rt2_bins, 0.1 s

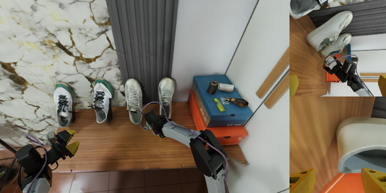R 456 -146 86, 64 -35 -68, 71 -6 70, 54. L 312 315 237, 76 -64 -11, 2 -15 99, 94. Camera -56 4 872, 69 -5 -72, -8 -100 -2

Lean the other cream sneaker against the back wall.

0 122 130 137 127 127 129 106 128 128 128 128 128 128 0
